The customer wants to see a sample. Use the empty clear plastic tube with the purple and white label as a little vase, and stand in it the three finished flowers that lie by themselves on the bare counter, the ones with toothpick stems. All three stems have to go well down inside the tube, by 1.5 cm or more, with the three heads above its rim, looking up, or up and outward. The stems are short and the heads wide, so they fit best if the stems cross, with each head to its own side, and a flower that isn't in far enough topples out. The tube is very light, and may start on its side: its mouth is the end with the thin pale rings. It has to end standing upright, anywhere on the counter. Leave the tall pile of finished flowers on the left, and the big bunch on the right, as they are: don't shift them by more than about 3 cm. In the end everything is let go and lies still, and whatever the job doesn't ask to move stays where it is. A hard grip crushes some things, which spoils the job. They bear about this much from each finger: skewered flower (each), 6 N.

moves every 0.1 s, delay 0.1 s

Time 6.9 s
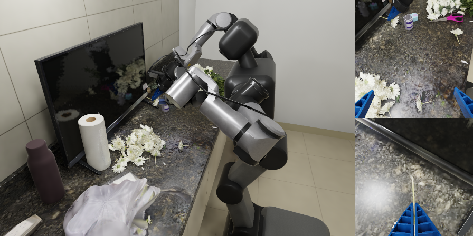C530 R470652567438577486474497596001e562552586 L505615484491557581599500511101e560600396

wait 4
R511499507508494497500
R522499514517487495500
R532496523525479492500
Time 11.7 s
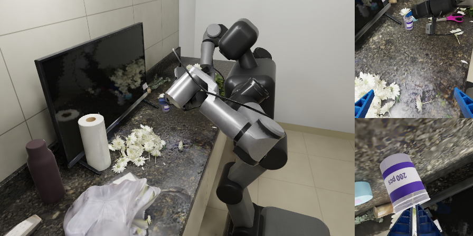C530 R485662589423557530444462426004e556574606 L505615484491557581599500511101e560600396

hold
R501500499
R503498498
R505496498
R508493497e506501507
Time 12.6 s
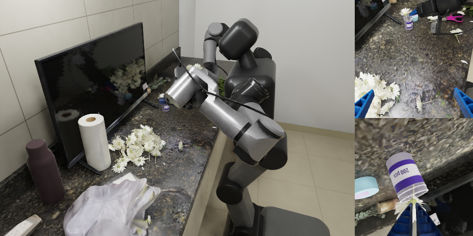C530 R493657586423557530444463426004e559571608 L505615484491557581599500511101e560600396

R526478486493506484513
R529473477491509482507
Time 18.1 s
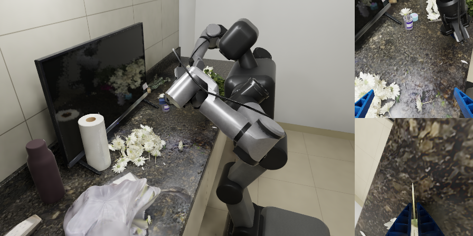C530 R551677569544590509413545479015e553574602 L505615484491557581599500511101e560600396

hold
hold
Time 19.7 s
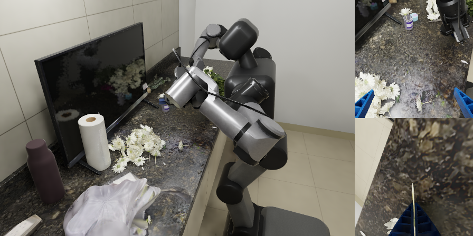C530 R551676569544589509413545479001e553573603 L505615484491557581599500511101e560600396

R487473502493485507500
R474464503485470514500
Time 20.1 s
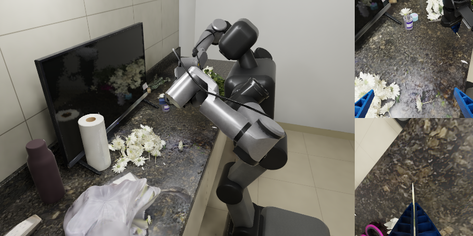C530 R540665571525597507424524440001e562568609 L505615484491557581599500511101e560600396

R437481509489453522500
R434485509492453523500
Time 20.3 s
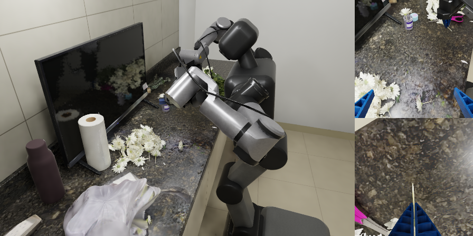C530 R527661573507600505448508415001e567569613 L505615484491557581599500511101e560600396

R433488510497453523500
R433488511501453523500
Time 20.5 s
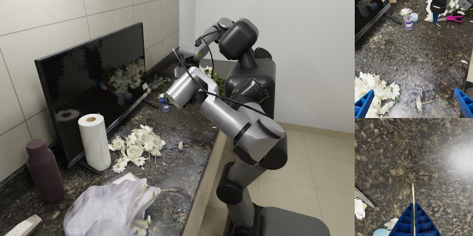C530 R513658575488599502482499402001e569570616 L505615484491557581599500511101e560600396

R434488510506454523500
R434488511509456525500
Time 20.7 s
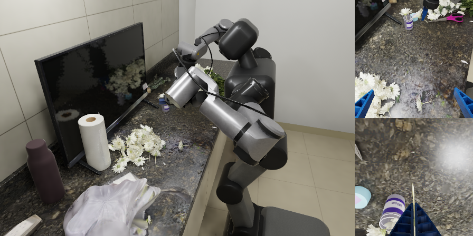C530 R498655577471596499518504402001e570573618 L505615484491557581599500511101e560600396

R448489509510465521500
R463491508509475516500
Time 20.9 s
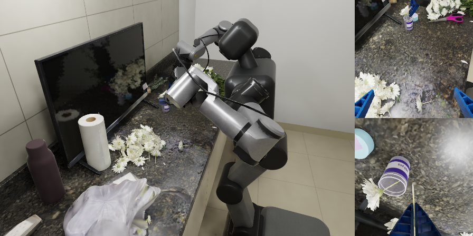C530 R487653579456590496543517412001e570575620 L505615484491557581599500511101e560600396

R481495503505487508500
R495499503
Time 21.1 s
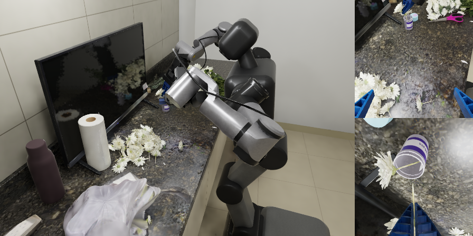C530 R482652580451587494552524418001e571576620 L505615484491557581599500511101e560600396

hold
hold
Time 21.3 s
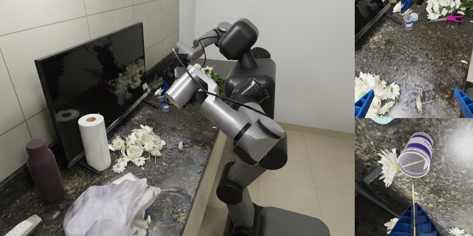C530 R482652580451587494552524418001e571576620 L505615484491557581599500511101e560600396

hold
R504503501498496500500 L500510505491505507460
R508507502497491500500 L500520509481509513460
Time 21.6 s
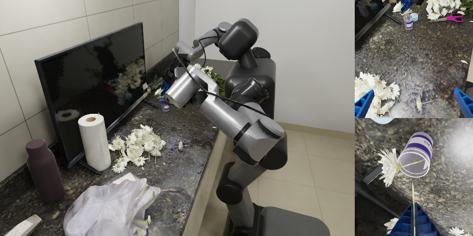C530 R482652580451587492554524419001e572576621 L505617484491561579600504509088e558599396

R508510507498495500500 L503531514471517518460
R507511508 L504539516464522520460
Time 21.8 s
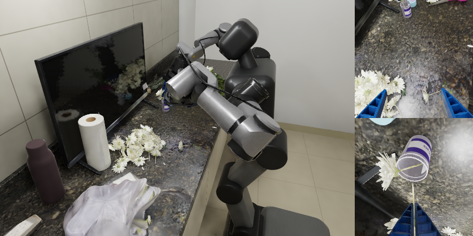C530 R484654581451587488558522422001e573578623 L505623487490574566598517496057e552593398

R507511508 L509543516462527518460
R507511508 L512545515462529515476
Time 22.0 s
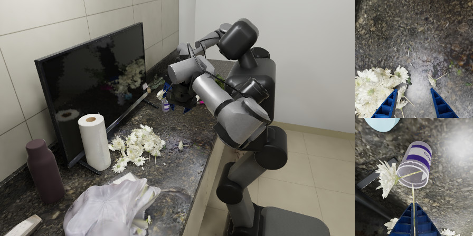C530 R485656582451586488558522422001e575578624 L506632490489588545592526472025e542583404

R506510507 L514547512462531510492
R505510506 L517547511461532505500
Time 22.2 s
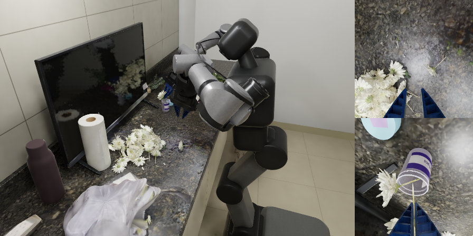C530 R486658584451586488558522422001e576579625 L509641493488597523581523446018e529573417

R503511505 L521549509461532500500
R503512503 L522550508461532497500
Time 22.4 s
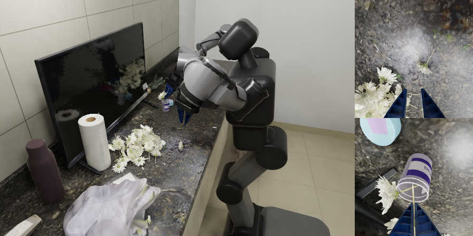C530 R487660585451586488558522422001e576580625 L513651495489599497566505425018e517565437

R502510501 L519542505469525495500
R502508501 L517533503476519494500
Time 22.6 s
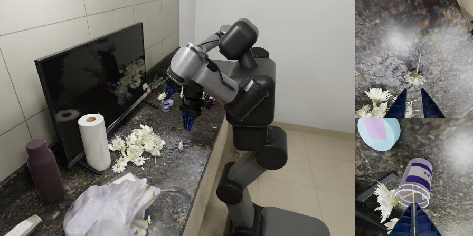C530 R487662585451586489558522422001e576581626 L517660496490596476550484415018e510564458

R501504500 L508517501487509497500e499501545
R501502499 L503506500496502499500e504495515
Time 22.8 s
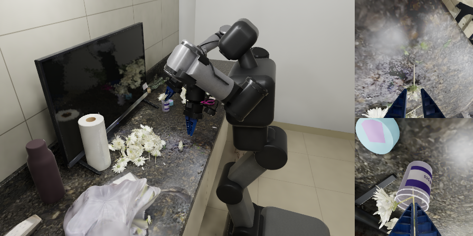C530 R487663585451587489558522422001e576581626 L520665496490593466542473413018e509565469

L498499500
hold
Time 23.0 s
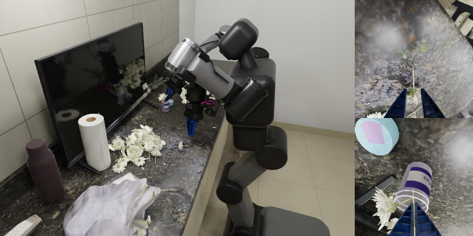C530 R487663585451587489558522421001e576581626 L519665496490593466542473413018e510564471

hold
R500501500500500500506 L497512496
R500500500500500500506 L495526491
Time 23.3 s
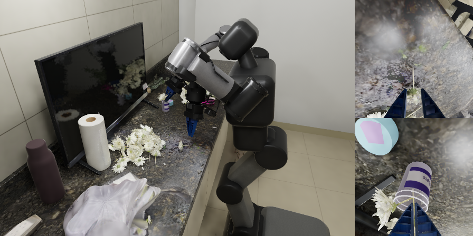C530 R487663585451587489558522422002e576581626 L518666497489594466542474413018e509565471

R501500500500500500505 L498527488
L499522489
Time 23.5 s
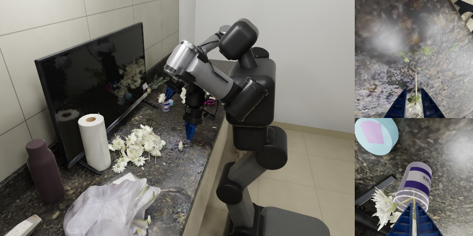C530 R487663585451587488558522422004e576581626 L518672494490593466542473413018e507567472

R502497501 L499516493
R503494502 L500512494
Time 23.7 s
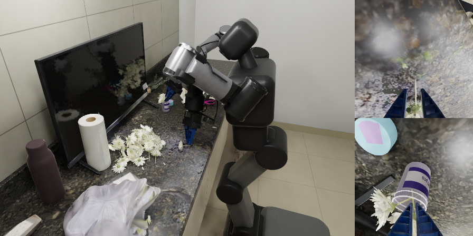C530 R488663585451587488558522422004e576581626 L517676493490593466542473414018e506569472

R505489502 L500507497
R506486502 L501504498
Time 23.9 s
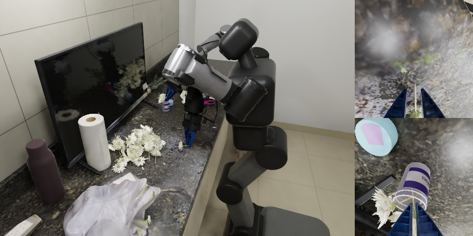C530 R489661585452587489558522421004e578580626 L517677492490593466542473414018e506570472

R509480503 L501502499500501500487
R512476503 L501501499500501500487
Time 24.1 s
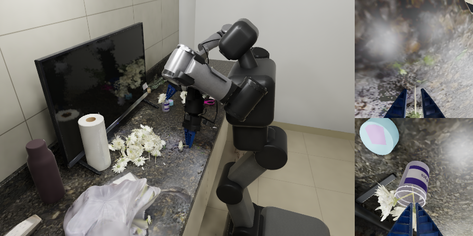C530 R491658586452587488558522421004e580579627 L517677492490593466542473413010e506570472

R507483502 L500501499500500500495
R501493501
